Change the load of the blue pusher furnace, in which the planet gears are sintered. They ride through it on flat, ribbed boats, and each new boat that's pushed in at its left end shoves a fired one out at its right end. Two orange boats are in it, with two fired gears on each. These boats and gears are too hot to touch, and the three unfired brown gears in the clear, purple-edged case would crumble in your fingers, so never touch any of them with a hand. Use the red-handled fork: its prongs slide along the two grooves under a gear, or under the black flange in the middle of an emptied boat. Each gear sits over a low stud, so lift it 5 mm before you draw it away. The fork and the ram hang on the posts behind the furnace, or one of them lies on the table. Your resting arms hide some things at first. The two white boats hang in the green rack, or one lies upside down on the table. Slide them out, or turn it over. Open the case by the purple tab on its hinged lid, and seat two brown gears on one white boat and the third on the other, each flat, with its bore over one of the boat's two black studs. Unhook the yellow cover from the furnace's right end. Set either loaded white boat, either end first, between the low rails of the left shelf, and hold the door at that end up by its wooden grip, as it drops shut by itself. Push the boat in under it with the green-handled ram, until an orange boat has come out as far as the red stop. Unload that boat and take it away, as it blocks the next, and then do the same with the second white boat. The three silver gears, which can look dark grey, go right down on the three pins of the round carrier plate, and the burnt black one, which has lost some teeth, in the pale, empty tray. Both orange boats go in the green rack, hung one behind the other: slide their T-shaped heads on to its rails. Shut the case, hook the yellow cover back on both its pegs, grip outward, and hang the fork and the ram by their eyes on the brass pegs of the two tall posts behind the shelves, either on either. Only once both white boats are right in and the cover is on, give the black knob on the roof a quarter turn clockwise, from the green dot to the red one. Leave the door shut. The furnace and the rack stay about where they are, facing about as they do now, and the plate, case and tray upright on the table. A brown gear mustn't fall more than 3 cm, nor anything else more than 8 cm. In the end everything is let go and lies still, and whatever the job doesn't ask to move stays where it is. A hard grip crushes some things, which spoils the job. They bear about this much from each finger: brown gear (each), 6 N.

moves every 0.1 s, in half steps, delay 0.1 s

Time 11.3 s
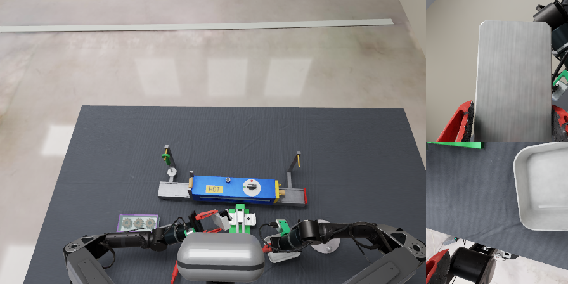C561 R549781288463592489593537496090 L502747309591465520536549421050

R399414548455554545500
R400398567453558545500
R408388579453558545500
R423388585458552542500
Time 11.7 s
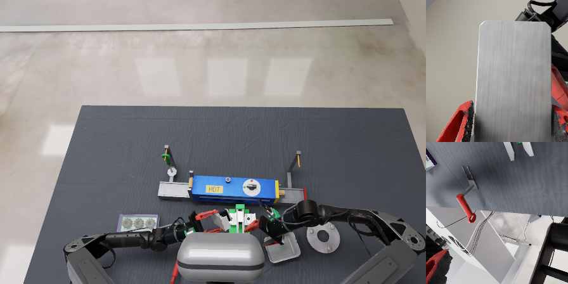C561 R531764298433572483569552450090 L502747309591465520536549421050

R442400581463544537500
R460420569471534528500
R478450544484520517500
R490478518495508505500
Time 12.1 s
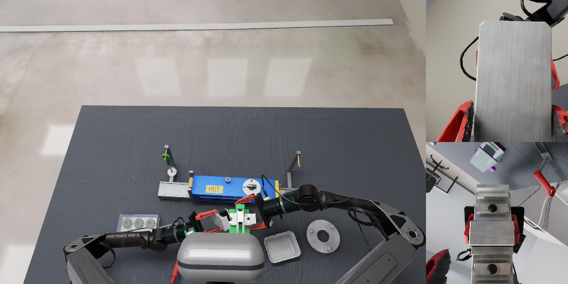C561 R520746312414550490538549421090 L502747309591465520536549421050

R497494503
hold
hold
hold
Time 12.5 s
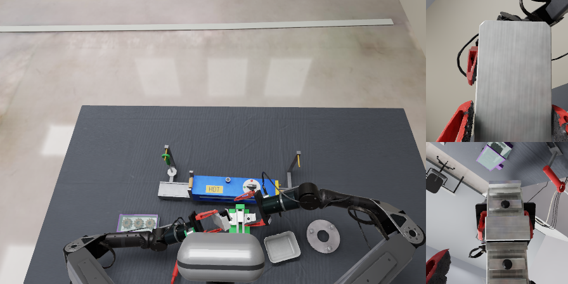C561 R519744314413549491535548419090 L502747309591465520536549421050

R490504498502498500492
R482508496502498500492
R477510493500498500484
R486508491500498500484
R485506493500498500487
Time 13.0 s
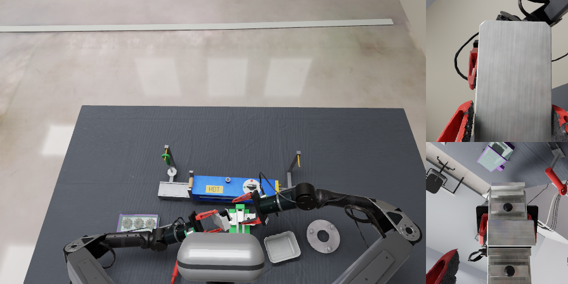C561 R516745313413549491536549421070 L502747309591465520536549421050

R485506494500500500494
R483508492
R483508492
R489506495
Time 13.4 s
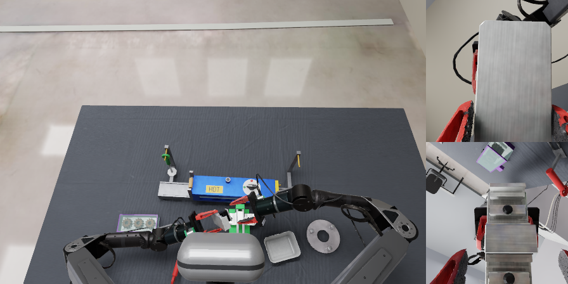C561 R514747313414550492536549420065 L502747309591465520536549421050

R489504495
R491506496
R489506495
R489506495
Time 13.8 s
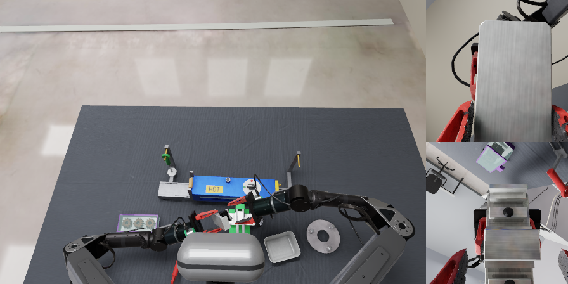C561 R512748313414550492536549421065 L502747309591465520536549421050

R491504496
R493504494
R495504497
R493504496
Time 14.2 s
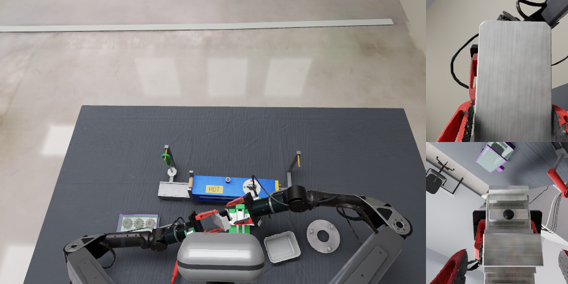C561 R511748313414550492536549421065 L502747309591465520536549421050

R493504496
R493506496
R493506496
R493504496
